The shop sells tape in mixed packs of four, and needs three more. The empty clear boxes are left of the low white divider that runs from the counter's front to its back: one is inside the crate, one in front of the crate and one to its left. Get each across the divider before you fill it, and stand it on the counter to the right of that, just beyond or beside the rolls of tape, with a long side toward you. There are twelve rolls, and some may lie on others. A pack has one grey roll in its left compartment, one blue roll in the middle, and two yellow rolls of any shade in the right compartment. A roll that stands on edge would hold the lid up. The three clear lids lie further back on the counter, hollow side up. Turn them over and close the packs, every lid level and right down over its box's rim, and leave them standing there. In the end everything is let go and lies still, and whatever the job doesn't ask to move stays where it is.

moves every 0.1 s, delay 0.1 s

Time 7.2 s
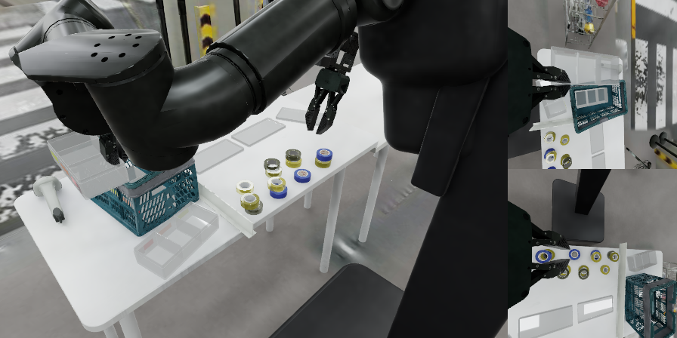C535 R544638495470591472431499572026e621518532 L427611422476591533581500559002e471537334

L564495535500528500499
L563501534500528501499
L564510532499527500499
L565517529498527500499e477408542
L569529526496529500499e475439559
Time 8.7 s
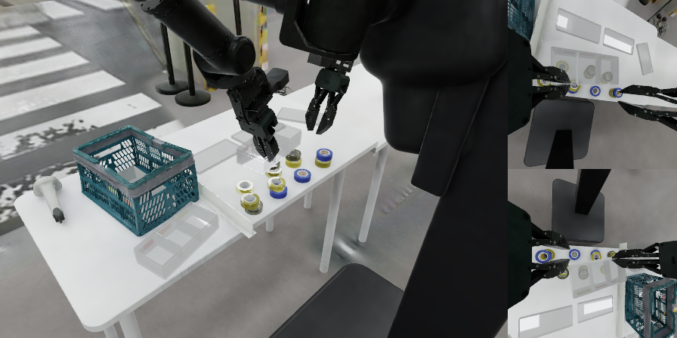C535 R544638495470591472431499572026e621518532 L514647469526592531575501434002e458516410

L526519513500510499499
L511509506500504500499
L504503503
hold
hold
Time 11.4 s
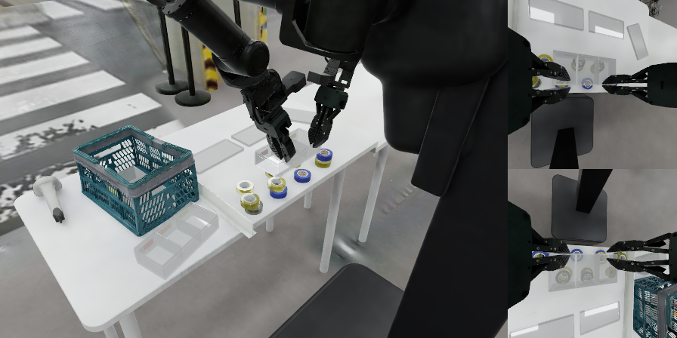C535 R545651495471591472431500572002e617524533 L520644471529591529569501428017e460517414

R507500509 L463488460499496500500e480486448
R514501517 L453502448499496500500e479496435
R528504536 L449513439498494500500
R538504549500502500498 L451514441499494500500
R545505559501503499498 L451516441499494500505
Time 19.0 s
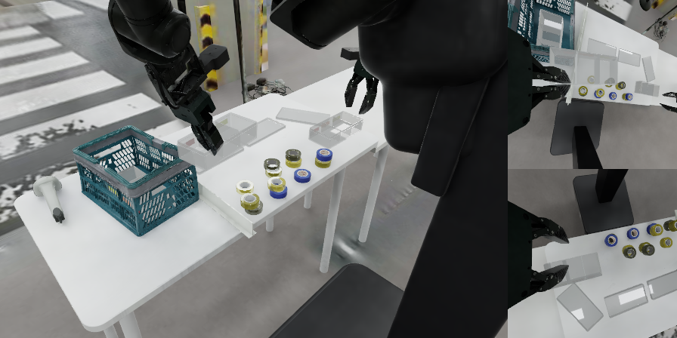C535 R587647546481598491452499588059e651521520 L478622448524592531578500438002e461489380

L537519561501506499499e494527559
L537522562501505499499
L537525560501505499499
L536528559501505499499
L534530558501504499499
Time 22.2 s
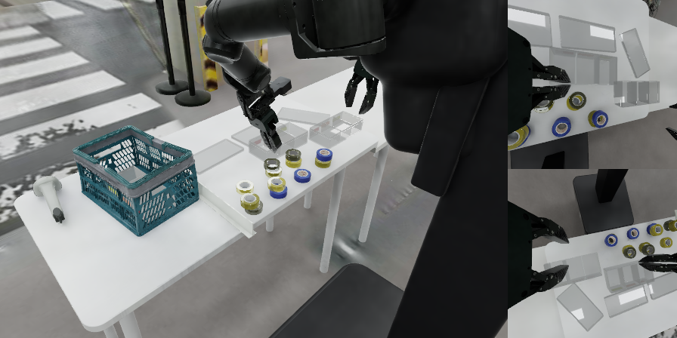C535 R587647546481598491452499588059e651521520 L516668517530591528566501425015e484549437

L499500499499500500507e498505496
hold
L500501498
L498502498
L498501499
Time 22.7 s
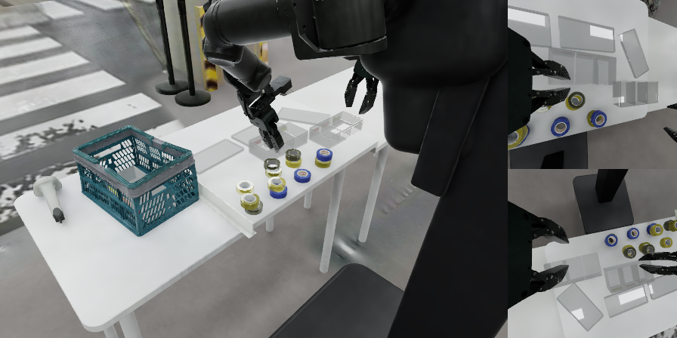C535 R587647546481598491452499588059e651521520 L517667517531591527566500425021e484550436

L498501499
hold
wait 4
L500490500
L500480500
L488465497500494500500
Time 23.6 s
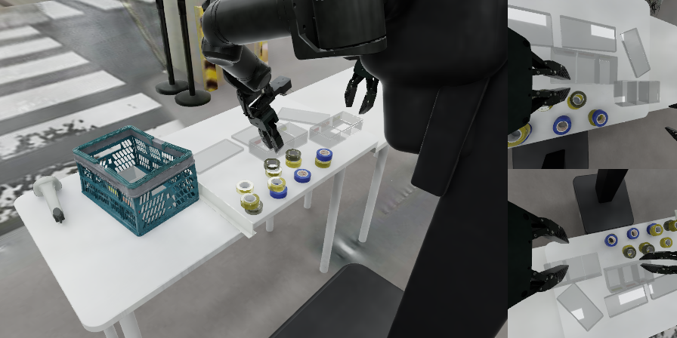C535 R587647546481598491452499588059e651521520 L516665515530592526567499425021e480548433

L475456491499488500500
L456459483498480500500e461481467
L447466479498475499500e463488460
L445474475497472498500
L443477474497472499500
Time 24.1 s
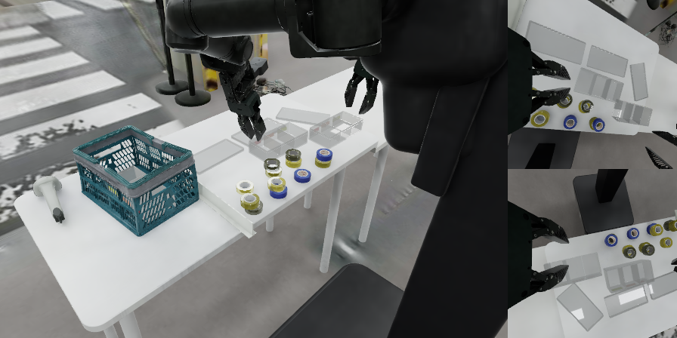C535 R587647546481598491452499588059e651521520 L494649505520593531590495456021e466539420

L441476475497471499500
L439477474497471499500
L440477475497471499500
L439477474497471499500
L437477474497471500500
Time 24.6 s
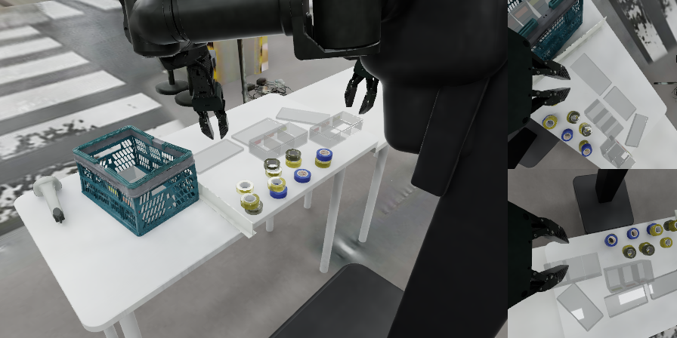C535 R587647546481598491452499588059e651521520 L464639490505595530599492508021e457536403

L436478474497470500500
L437478474496470500500
L436478473496471500500e495485486
L438481474497471500500e496485490
L436486472496472501500
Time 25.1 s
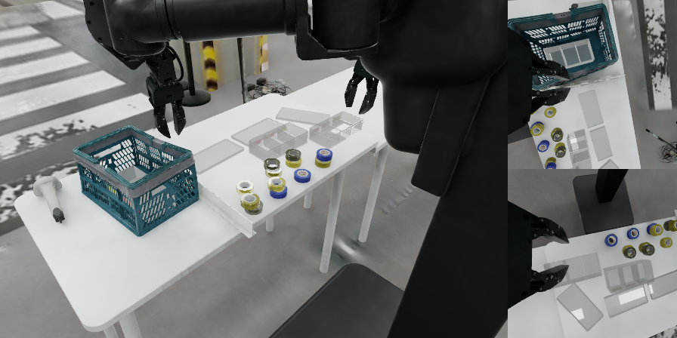C535 R587647546481598491452499588059e651521520 L433629477492597522581493558021e454532394

L456499480497481500500
L474507489499489500500
L493508496499496500500
L499504499
L501500502
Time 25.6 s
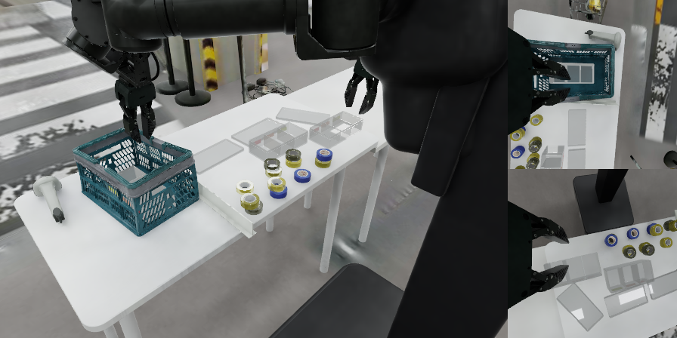C535 R587647546481598491452499588059e651521520 L420630471488598518568495573021e453531393

L501500501
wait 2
L501509500
L502518500
L503537498
L503551498
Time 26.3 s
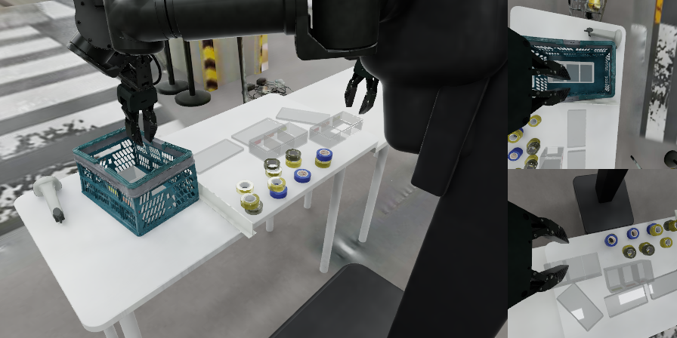C535 R587647546481598491452499588059e651521520 L420636472488597519569495573021e455534396

L504558497
L503558496
L501549496
L501541495
L499530497
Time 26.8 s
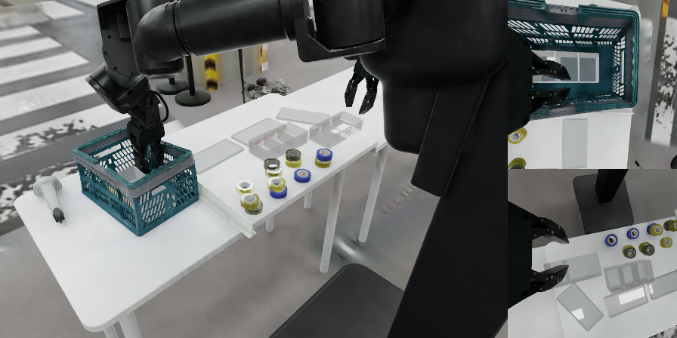C535 R587647546481598491452499588059e651521520 L421661472488598518569495573021e459545404

L500525497
L499513498500499500479
L499504498500500500479
L498499499500500500486
hold
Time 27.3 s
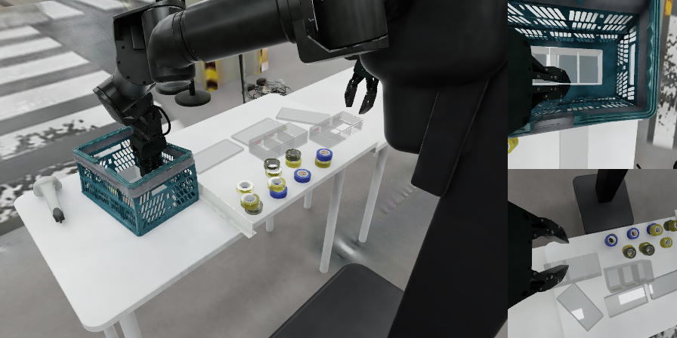C535 R587647546481598491452499588059e651521520 L422667471489598518569495573002e462549407

hold
hold
hold
L499489500
L499478501
L496454503
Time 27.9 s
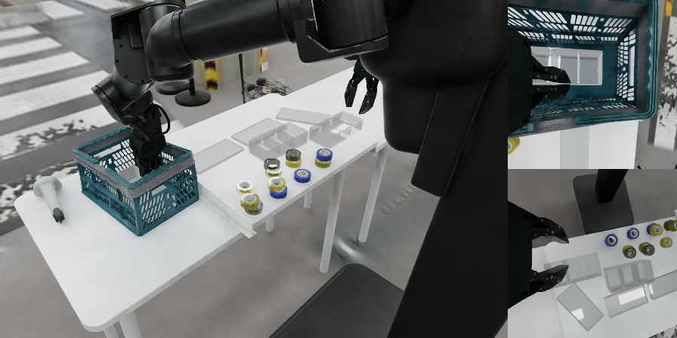C535 R587647546481598491452499588059e651521520 L421664470488598516568496573002e460546405

L495436506
L493424509
L495423510
L498426509502503501499
L500428509502505501499
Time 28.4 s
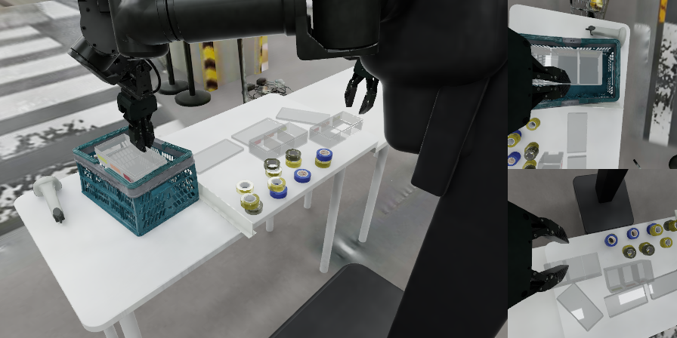C535 R587647546481598491452499588059e651521520 L420631470489598516569496572002e454532396

L521445513502518501499
L539461517502529502499
L552480517501533501499
L550489517501533501499e501484507
L551497516501533501499e502487510
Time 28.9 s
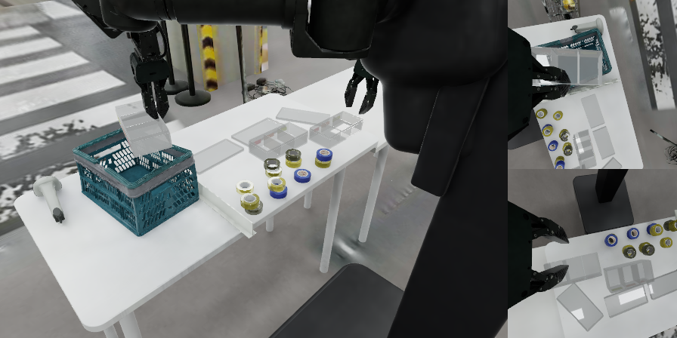C535 R587647546481598491452499588059e651521520 L438615476497598521594496534002e453522395

L550500514500533502499
L552503513500533502499
L553504514500533501499
L553507513500533501499
L552509513500533501499
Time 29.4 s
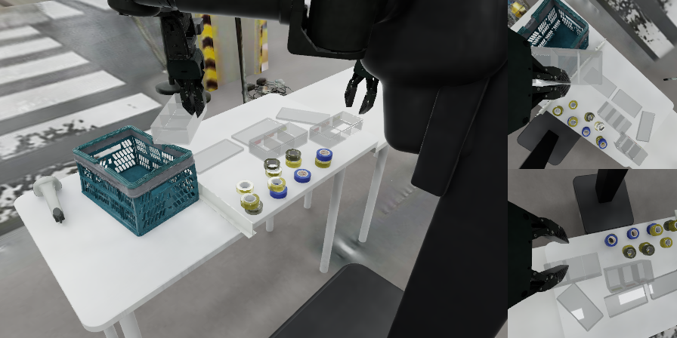C535 R587647546481598491452499588059e651521520 L463617483506598520597499476002e455519402

L553516512500533501499
L551522512500532501499
L543541507500526500499
L535557504499521500499
L519569497498511500499e511532522
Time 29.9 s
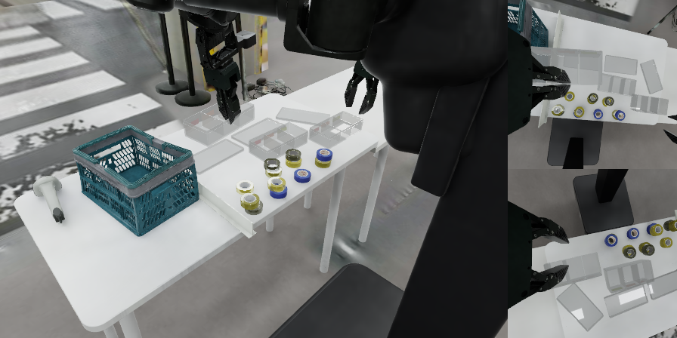C535 R587647546481598491452499588059e651521520 L484633489513598516573501432002e459523413

L509571497
L499554496
L502537496
L502516501
L502506500
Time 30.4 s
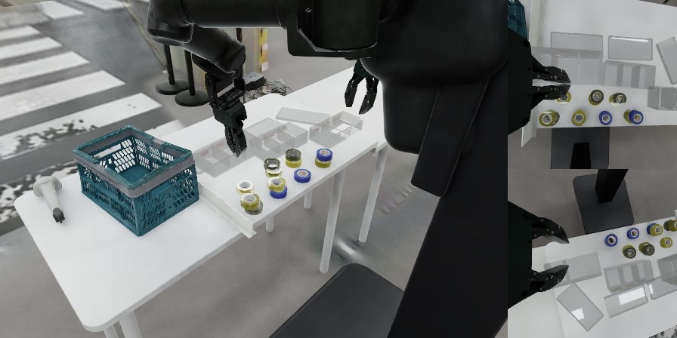C535 R587647546481598491452499588059e651521520 L486656488514598514571500430002e463535418

hold
L501500502
L501500502
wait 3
L501507501
L501514500
L501521498
L499525497
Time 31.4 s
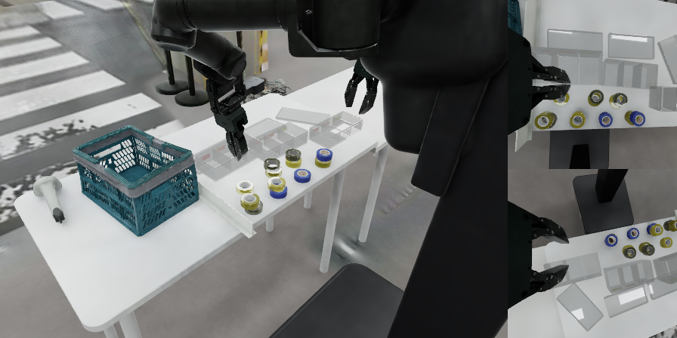C535 R587647546481598491452499588059e651521520 L487660489514598515571501430002e465539419

L499525498
L500522497
L500512497499499500521
L500503497499499500521
L499499499500500500517
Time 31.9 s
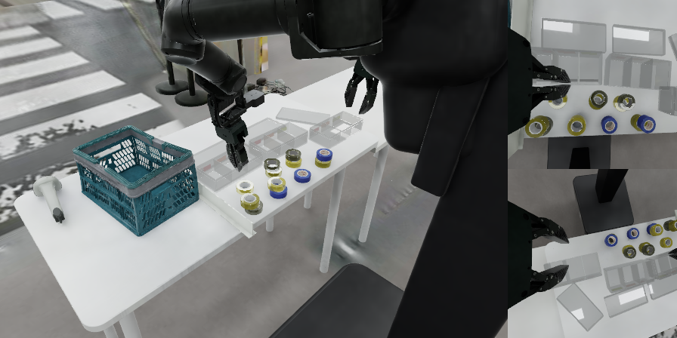C535 R587647546481598491452499588059e651521520 L487668488514598515571500430015e467544421

L499499500500500500507
hold
hold
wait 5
L500491499
L500481499
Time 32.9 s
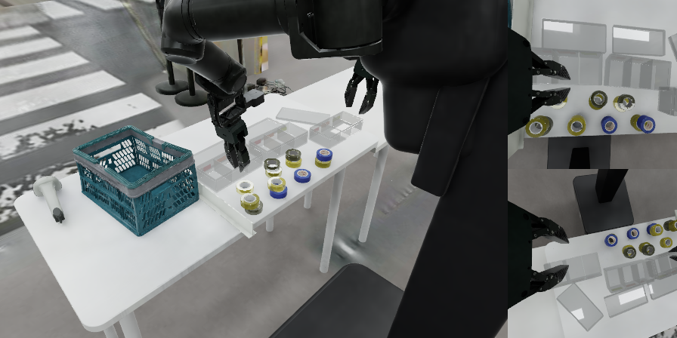C535 R587647546481598491452499588059e651521520 L487667488514598514572500430021e466542419

L502472492500500500508
L505470483500499500508
L511484460500497501525
L517498443500496501521
L521510432498496500533
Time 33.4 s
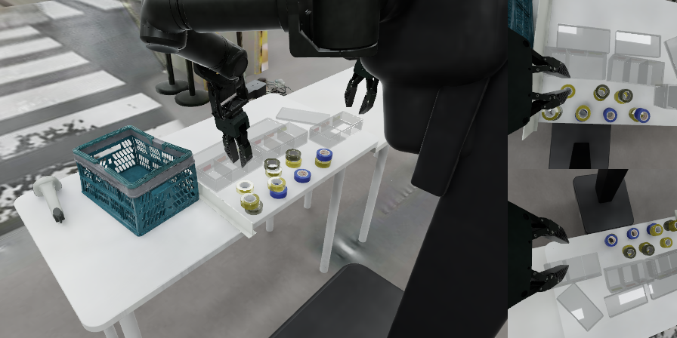C535 R587647546481598491452499588059e651521520 L489658474511598515575502434042e460537410

L522515434498496500523
L518513450498498499522
L514509465498499499513
L506504485499499500507
L505502492
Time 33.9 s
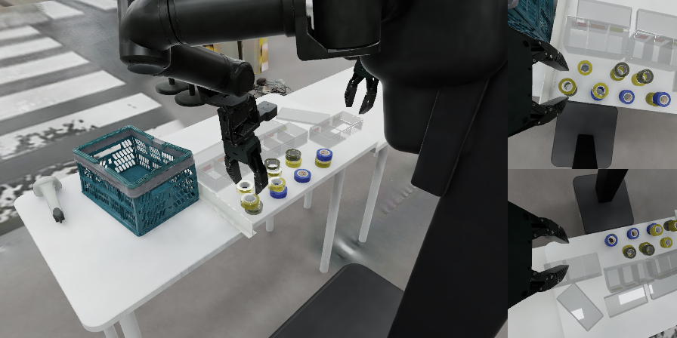C535 R587647546481598491452499588059e651521520 L495662453510599513578501438071e456539397

L502501499
hold
hold
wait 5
L500510500
L499519500
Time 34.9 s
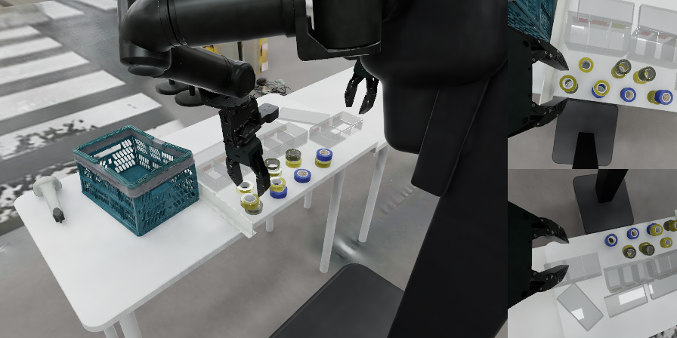C535 R587647546481598491452499588059e651521520 L495663453510599514578501438072e456541397

L500525496
L500526495
L500515496499500500468
L500504497500500500468
L500500499500500500474
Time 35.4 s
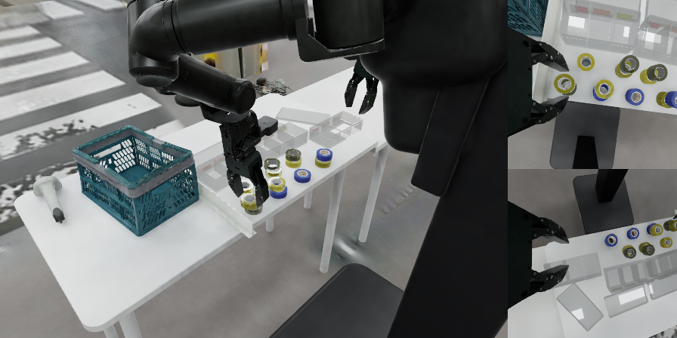C535 R587647546481598491452499588059e651521520 L495672453510599514578501438054e457545398

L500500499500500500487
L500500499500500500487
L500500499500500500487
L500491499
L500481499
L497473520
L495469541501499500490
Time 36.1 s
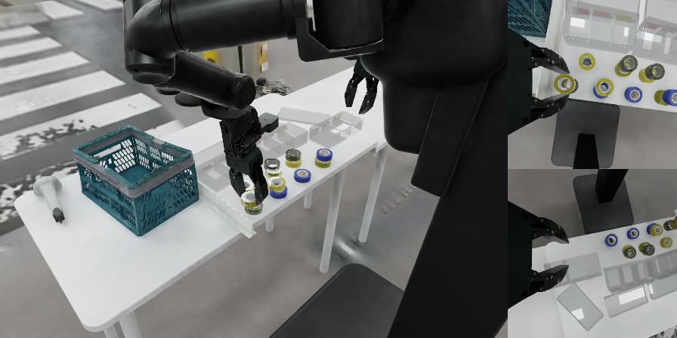C535 R587647546481598491452499588059e651521520 L495666453511599512578499438054e458543401

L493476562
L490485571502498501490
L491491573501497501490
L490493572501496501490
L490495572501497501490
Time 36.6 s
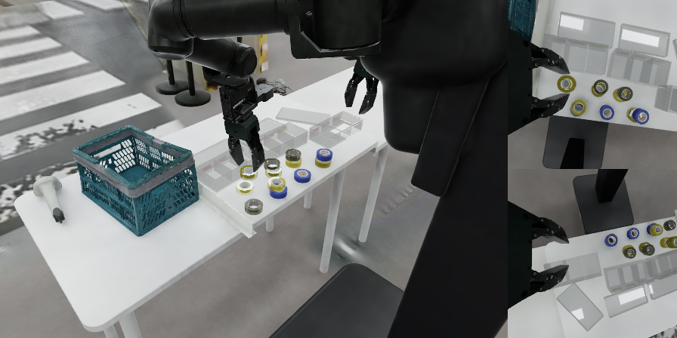C535 R587647546481598491452499588059e651521520 L493659485511599513580499440046e465540418

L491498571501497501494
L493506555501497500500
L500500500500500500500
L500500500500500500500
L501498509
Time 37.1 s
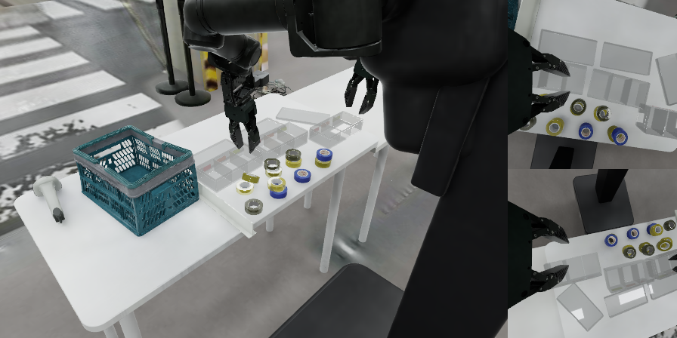C535 R587647546481598491452499588059e651521520 L491659502510599513581499442040e475542432

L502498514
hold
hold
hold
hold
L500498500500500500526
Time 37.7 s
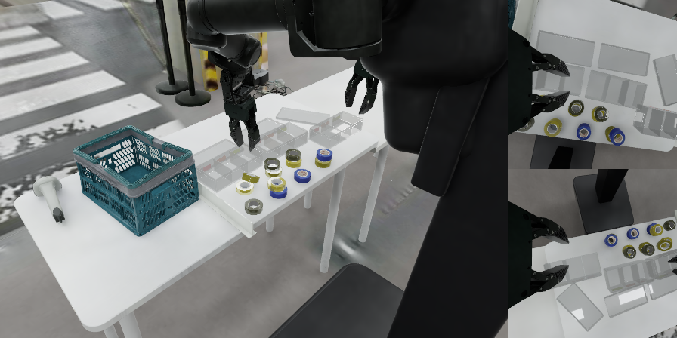C535 R587647546481598491452499588059e651521520 L492659505511598515581500442040e476542433

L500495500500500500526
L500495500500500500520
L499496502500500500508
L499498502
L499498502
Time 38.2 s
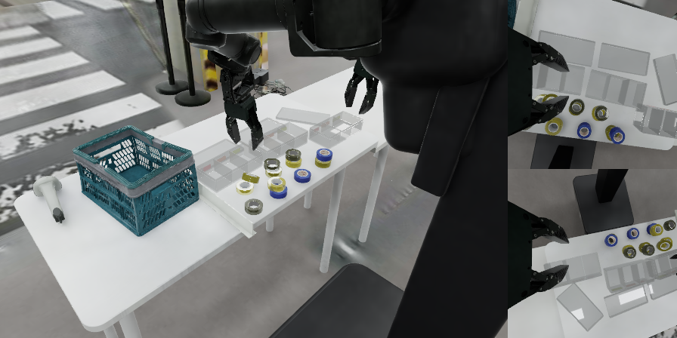C535 R587647546481598491452499588059e651521520 L492658505511598514581499442065e476541433

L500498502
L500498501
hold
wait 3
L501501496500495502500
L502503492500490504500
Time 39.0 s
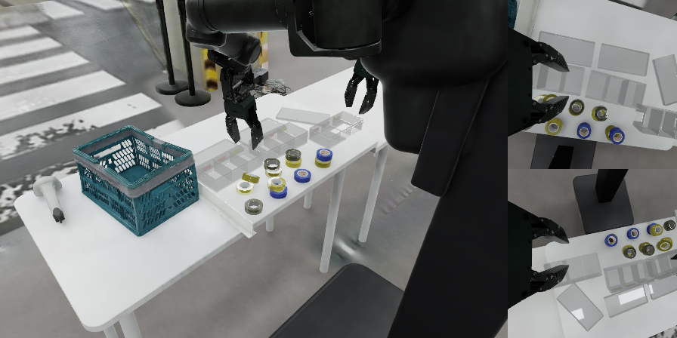C535 R587647546481598491452499588059e651521520 L491657505508599515583502444065e476543432

L507506484500484506500
L510507479499478508500
L513508476499476508500
L514508478500477508500e507539484
L512510475499475508500
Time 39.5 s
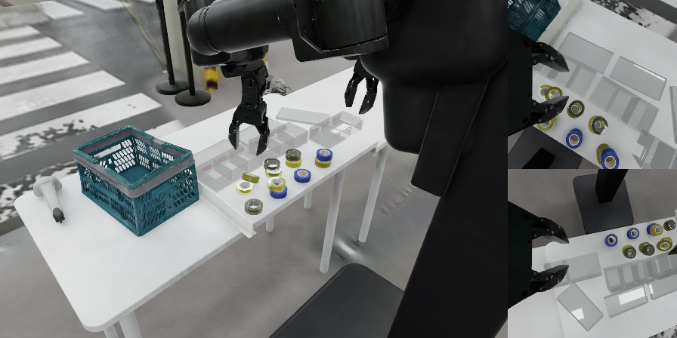C535 R587647546481598491452499588059e651521520 L492659496484598514596518479065e478553428

L515511473499473507500
L513512472499472509500
L513512470499472510500
L514510477499479506500
L511509483499487503500e503507496
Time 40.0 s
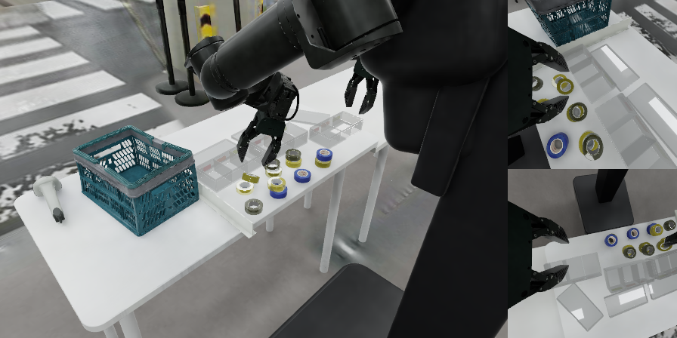C535 R587647546481598491452499588059e651521520 L497663484464593502591534523065e482568420

L504504492500494502500e498498501
L499501496
L498500499
hold
hold
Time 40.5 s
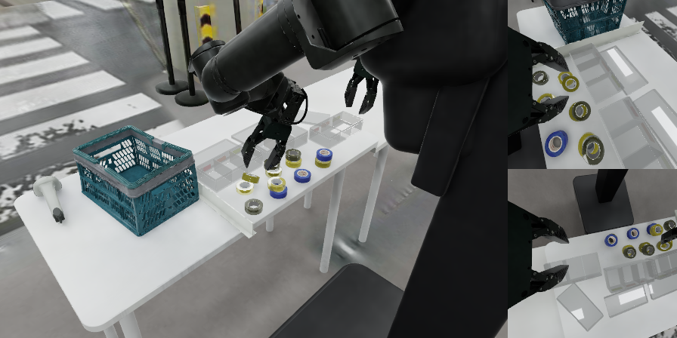C535 R587647546481598491452499588059e651521520 L498664482463593500589536528065e483569420

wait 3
L496511499
L492521499
L490526497
L492527497e506499507
L496516497499500500474e503497506
L497502499499500501474
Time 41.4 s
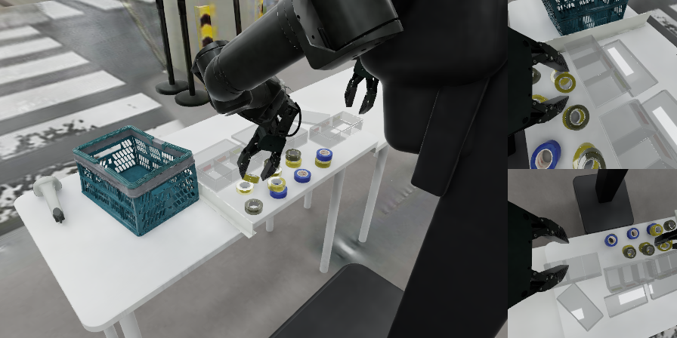C535 R587647546481598491452499588059e651521520 L494674481463593499589536528061e484570421

L500498501500500500480
L501499501500500500486
L500500501500500500486
L501500501500500500486
hold
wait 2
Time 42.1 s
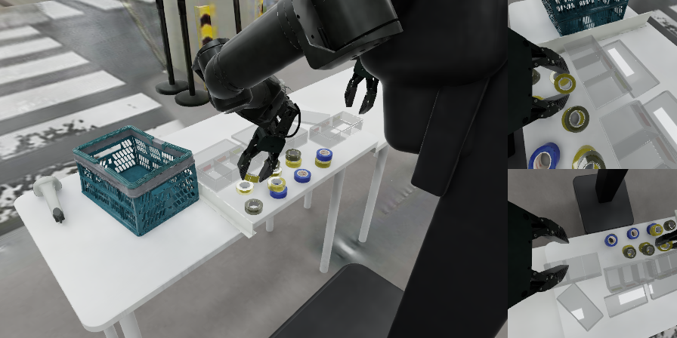C535 R587647546481598491452499588059e651521520 L494674481463593499589536528055e484569421

hold
L500491500
L500483500
L498468509502507497490
L497457516503513494490
L493457526504520491490e473460506
